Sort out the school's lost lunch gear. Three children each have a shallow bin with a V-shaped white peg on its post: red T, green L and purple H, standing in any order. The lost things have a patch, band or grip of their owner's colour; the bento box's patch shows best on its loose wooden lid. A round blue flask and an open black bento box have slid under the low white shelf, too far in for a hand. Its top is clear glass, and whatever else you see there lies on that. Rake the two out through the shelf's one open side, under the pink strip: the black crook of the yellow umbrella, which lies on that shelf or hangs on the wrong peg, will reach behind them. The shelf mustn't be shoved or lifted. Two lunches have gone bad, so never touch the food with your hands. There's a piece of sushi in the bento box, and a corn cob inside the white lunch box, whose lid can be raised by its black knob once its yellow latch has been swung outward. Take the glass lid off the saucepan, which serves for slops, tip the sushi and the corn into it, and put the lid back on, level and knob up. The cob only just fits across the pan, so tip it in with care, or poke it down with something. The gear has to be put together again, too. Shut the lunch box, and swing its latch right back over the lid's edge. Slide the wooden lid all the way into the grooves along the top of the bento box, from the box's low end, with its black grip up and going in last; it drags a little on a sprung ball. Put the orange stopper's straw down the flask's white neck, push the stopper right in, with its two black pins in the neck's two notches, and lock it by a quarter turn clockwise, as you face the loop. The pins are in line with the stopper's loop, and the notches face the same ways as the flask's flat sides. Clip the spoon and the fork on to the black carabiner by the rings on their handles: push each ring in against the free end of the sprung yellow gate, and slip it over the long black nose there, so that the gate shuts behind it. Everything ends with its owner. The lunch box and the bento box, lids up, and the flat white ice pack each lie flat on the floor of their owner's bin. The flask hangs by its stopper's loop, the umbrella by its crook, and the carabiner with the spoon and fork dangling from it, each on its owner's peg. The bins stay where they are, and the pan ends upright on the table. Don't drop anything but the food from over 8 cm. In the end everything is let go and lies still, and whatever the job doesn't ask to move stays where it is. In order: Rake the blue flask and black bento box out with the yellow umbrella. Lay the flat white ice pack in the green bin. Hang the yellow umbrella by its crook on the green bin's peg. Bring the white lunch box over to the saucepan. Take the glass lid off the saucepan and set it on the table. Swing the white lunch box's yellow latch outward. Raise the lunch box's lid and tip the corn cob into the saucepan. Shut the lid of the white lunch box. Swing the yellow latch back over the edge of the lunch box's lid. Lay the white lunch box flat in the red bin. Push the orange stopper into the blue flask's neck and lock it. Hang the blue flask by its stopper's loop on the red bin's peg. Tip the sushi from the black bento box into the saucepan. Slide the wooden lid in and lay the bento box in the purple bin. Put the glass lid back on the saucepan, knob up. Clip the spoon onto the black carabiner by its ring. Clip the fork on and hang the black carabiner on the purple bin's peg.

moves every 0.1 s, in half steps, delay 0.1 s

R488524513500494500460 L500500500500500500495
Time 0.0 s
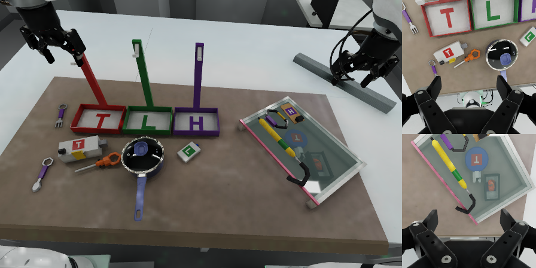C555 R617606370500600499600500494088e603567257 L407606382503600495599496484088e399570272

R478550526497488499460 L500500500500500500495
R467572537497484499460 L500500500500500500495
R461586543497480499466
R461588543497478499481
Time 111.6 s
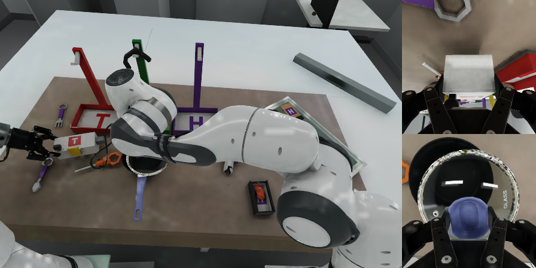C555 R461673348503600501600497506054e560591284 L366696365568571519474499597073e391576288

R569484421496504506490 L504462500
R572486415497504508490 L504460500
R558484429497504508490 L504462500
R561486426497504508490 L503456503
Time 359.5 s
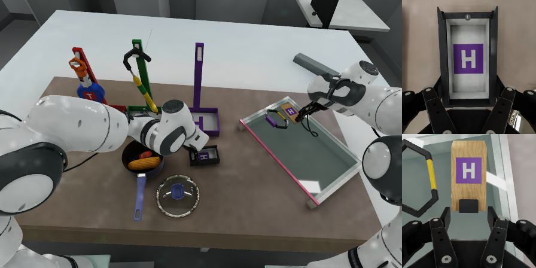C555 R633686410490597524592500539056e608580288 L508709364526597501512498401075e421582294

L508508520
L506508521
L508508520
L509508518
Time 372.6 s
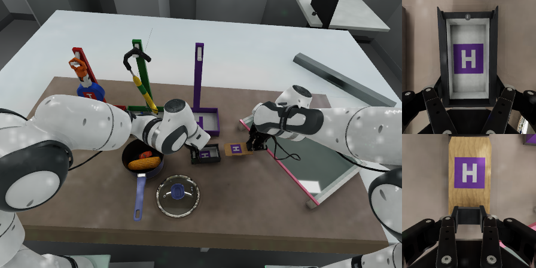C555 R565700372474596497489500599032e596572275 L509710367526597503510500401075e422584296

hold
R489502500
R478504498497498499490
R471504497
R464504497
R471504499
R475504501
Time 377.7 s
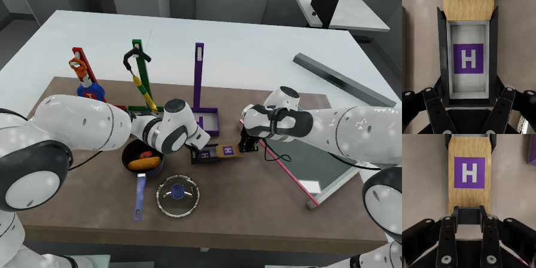C555 R556701371474597496488501599032e594573276 L509710367526597503510500401075e422584296

R443514493500500506490
R432514493499502509490
R423514490498502512490
R413516487496502512490
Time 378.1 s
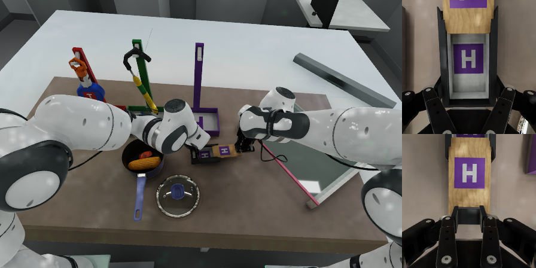C555 R551701371474597497487500599032e593573276 L509710367525597502510500401075e422584296

R405516489496502512490
R399516489496502512490
R394516489496502512490
R390516488494500513490
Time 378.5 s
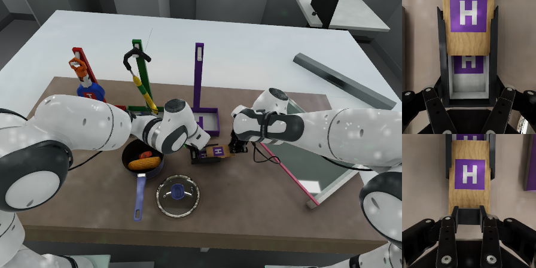C555 R544701369473596498488499599033e592573276 L509710367525597502510500401075e422584296

R383516489494500513490
R374514488494500513490
R386514490494500513490 L504500500
R390512490494500513490 L509500501
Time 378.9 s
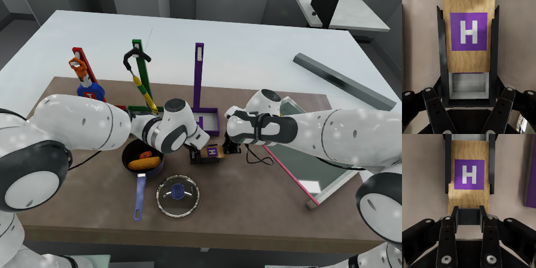C555 R537701368472596498488499599033e591574277 L507710366524597501510499401075e422584295

R399512491494500513490 L509500501
R405510493494502511490 L512500502
R413510494494502511490 L512498502504498494490
R421510495494502511490 L513498501504498494490
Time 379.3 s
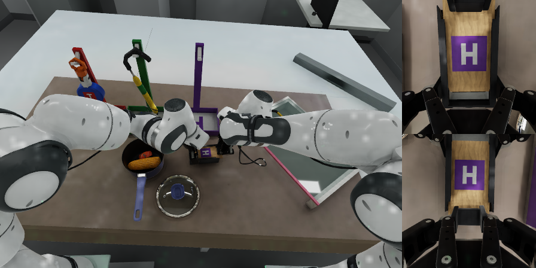C555 R530701368471596497487499599032e589575278 L507710366524597501510499401075e422584295

R425508496496502510490 L513498501504498494490
R427508495496502510490 L514498503504498494490
R429508496496500510490 L514498503504498494490
R431508495496500510490 L514498503504498494490
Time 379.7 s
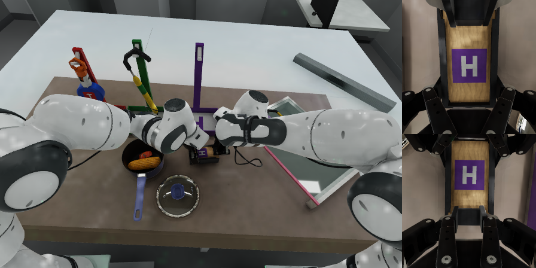C555 R526701367470595497488499599032e588575279 L507710366523597501510499401075e422584295

R429508496496500510490 L514498503504498494490
R429508496496500510490 L514498503504498494490
R429508496496500510490 L514498503504498494490
R429508496496500510490 L514498503504498494490
R429508496496500510490 L514498503504498494490
R429508496496500510490 L514498503504498494490
R429508496496500510490 L514498503504498494490
R429508496496500510490 L514498503504498494490
R429508496496500510490 L514498503504498494490
R422508494496500510490 L514498503504498494490
R418508494496500510490 L514498503504498494490
R411508493496500510490 L514498503504498494490
R409508493496500510490 L514498503504498494490
R403508494496500510490 L514498503504498494490
R397508491496500510490 L514498503504498494490
R399508491496500510490 L516498502504498494490
R401508490496502510490 L516498502504498494490
R401508490496502510490 L518498501504498494490
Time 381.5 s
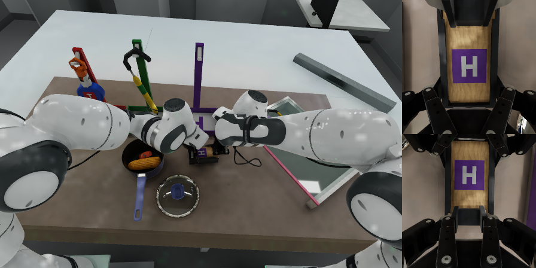C555 R525701367470595497488499599032e588575279 L506710366523597501510499401075e422584295

R403508489496502510490 L520498501504500494490
R403508489496500510490 L520498501504500494490
R403508489496500510490 L520498501504500494490
R403508489496500510490 L520498501504500494490
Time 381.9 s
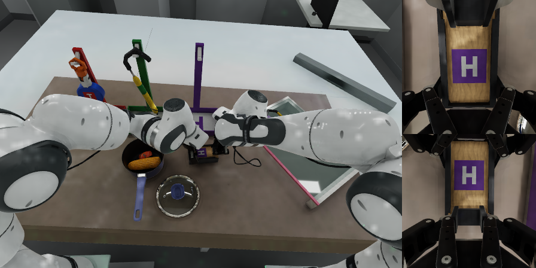C555 R525701368470595498488499599032e588575279 L506710366523597501510499401075e422584295

R403508489496500510490 L520498501504500494490
R425506491495500509490 L519498499504500494490
R443506493496500506490 L517498500502500495490
R457504494 L517498500
R462504496498500505490 L517498500
R473502496 L515498500
R479502496499500503490 L515498500
R486502497 L515498500
R490502497 L515498500
R497500499 L515498500
R504500499500500500490 L515498500
R508500499 L513496501
R510500498 L513496501
R508500499 L513498499
R507500497 L510498498
R505500496 L508498499
R503500497 L507498497
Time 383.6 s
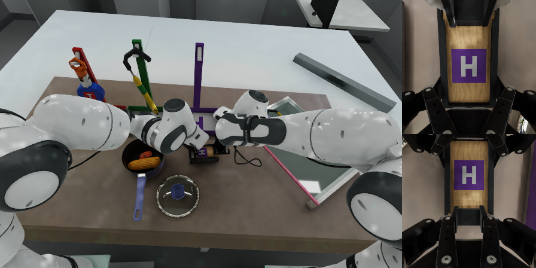C555 R526701368470595498489499599032e588575279 L507710367524597502510500401075e422584295

R502500495 L506498498
L503498497
R499500496 L501498497
R497500497
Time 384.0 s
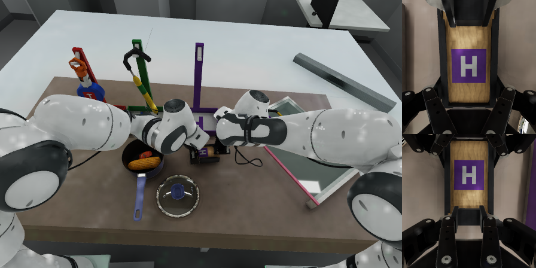C555 R527701368470595498489499599032e588575279 L508710367525597503510500401075e422584295

R497500497
R497500497
R497500497
R497500497
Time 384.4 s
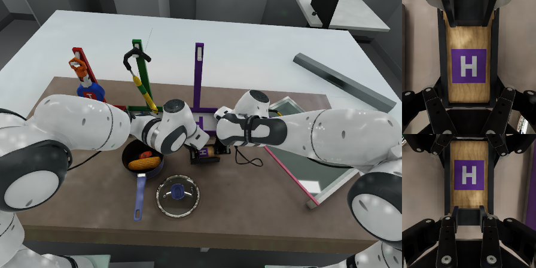C555 R527701368470595498488498599032e588575279 L508710367525597502511500401075e422584296

R497500497
R497500497
R497500497
R497500497
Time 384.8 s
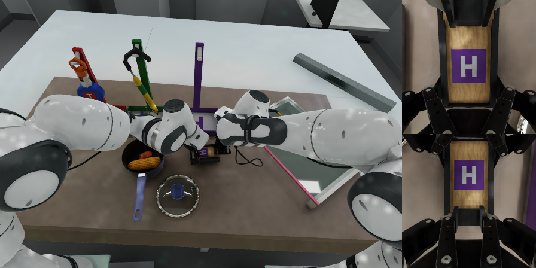C555 R527701368470595498488499599032e588575279 L508710366526597502511499401075e422584296

R497500497
R495500498
R495500498
R495500498
R495500498
R495500498
R495500498
R495500498
R495500498
R495500498498500501516
R495500498498500501516
R495500498498500501516
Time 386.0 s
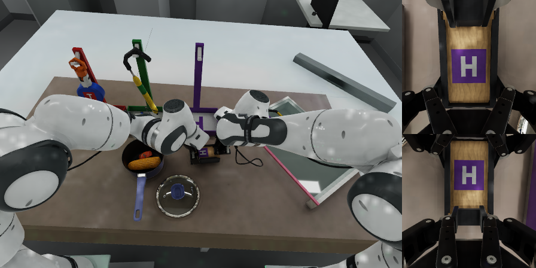C555 R527701367470595497488499599034e588575279 L508710366526597502510499401075e422584296

R496500501500500500512
R506498510
R514498514
R515498516
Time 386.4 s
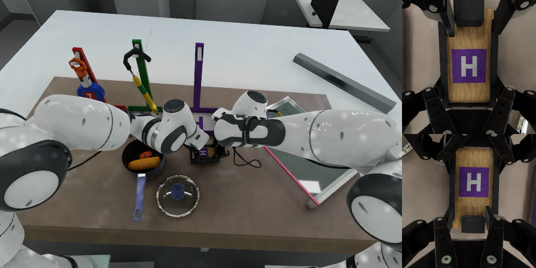C555 R525701366470595496487500599048e588575278 L508710366526597502510500401075e422584296

R512500513
R508500510
R503500507
R500500504
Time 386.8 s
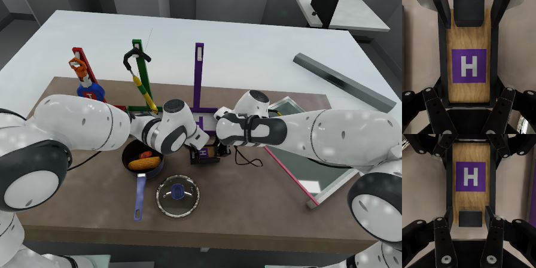C555 R527701367470595497489500599048e588575279 L508710366526597502510500401075e422584296

R497500503
hold
R507474501
R516444502
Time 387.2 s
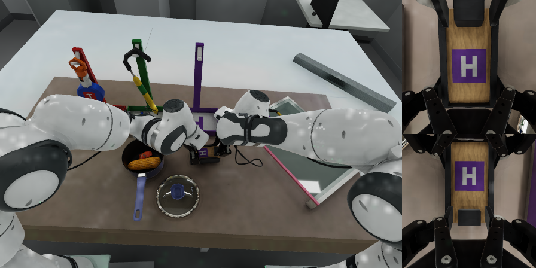C555 R527701367470595497489499599048e588575278 L508710366525597502510499401075e422584296

R520442501
R531426496497504499500
R539420495496510500500
R544434497493522499500 L502468499
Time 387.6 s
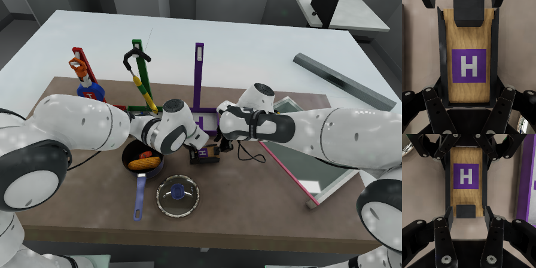C555 R528692369469595499489498599048e590573274 L508710366525597502510499401075e421583295

R542448498491532499500 L502438499
R535468497489532500500 L502422499
R535482495487538501500 L503408501
R536492494486544503500 L505406502
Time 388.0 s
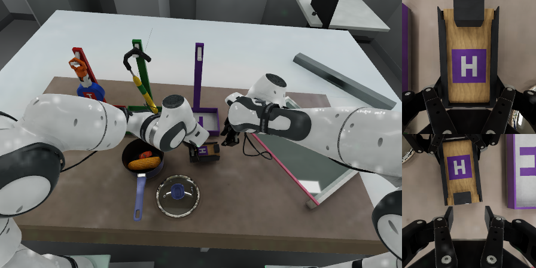C555 R534684371468595501502500600048e592571269 L507703366525597502510500401075e420581292

R538494493486550503500 L503426514
R539494491485552506500 L503444525
R537494490487552505500 L498468555499496498490
R535492490488552507500 L495484579
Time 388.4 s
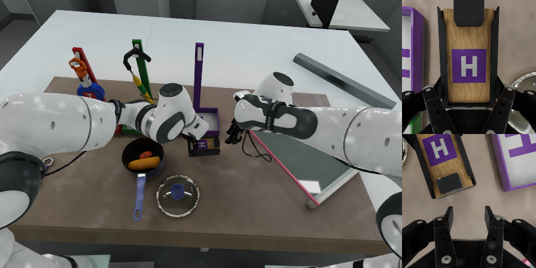C555 R539683372468595502525506597048e593570268 L506692367524597503511500401075e417577287

R526494490491542506500 L498494581
R524494490491540506500 L497502594499498498490
R522496491491540506500 L500510601499498498490
R520496492491538506500 L503514600
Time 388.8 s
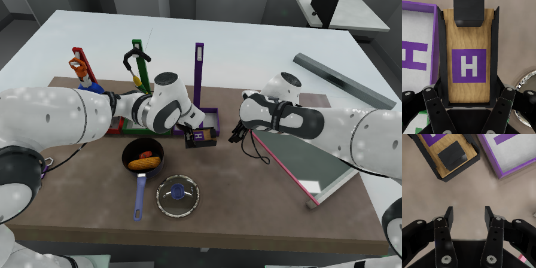C555 R543682373467594505544510589048e594570266 L502688375525597504514501401075e416578289

R526496494490542508500 L503514600499498498490
R530496494490548508500 L503514600
R531496496490548508500 L504516608
R530494494490546508500 L506518616
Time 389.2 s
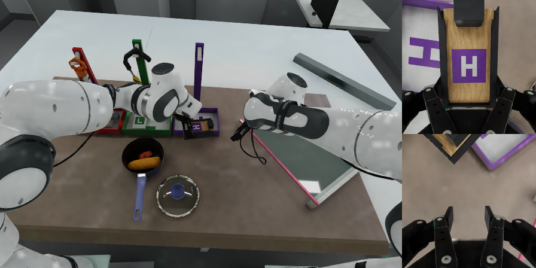C555 R546681374467594507560515579048e595569265 L500688386526597504516500401075e417582294

R525494492490542508500 L508520622
R527494493490544508500 L509524626
R530494494488548509500 L511528625
R533492496487552512500 L513540607
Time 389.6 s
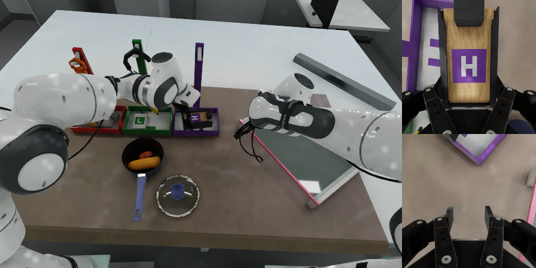C555 R550680375466593510574520564048e596569263 L498687399526596503516499401075e418587302

R535492495487556512500 L512552590
R535492495487556512500 L513566564
R535492495487556512500 L510572548
R533492496488554513500 L510574535
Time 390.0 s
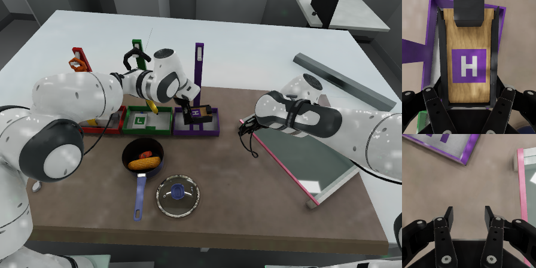C555 R555679376465593513587527542048e597568262 L499692408527596503516498401075e420594309

R533492496488554513500 L509572533505502502490
R535492495488554513500 L509564533507502501490
R535492495486556514500 L508560531507502501490
R533492496487556516500 L505552528508502503490
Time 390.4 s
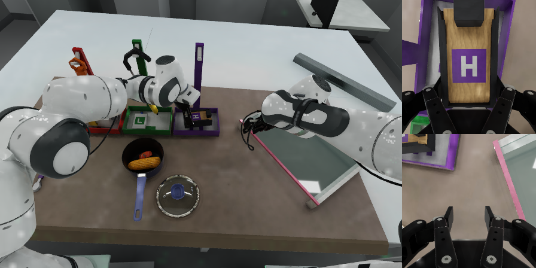C555 R560678378464592517593533517048e597568260 L499699408527596502516497401075e421597312

R533492497487556516500 L504546526506502504490
R533492497487554516500 L504538526506502504490
R533492497487554516500 L505534524506502504490
R533492497487554516500 L506530526508502503490
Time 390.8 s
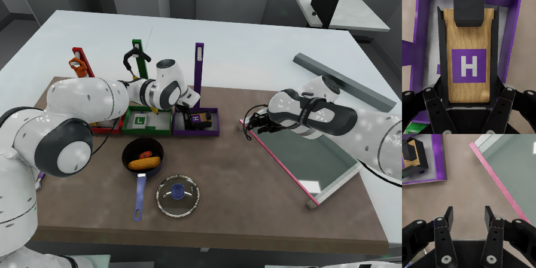C555 R565676379464591520592539490048e598568259 L499703409527596502516497401075e421599313

R533492496487554516500 L506526526507502501490
R533492496488554518500 L506526526507502501490
R533492496488554518500 L505526524505502502490
R533492496486554519500 L504526522505502502490
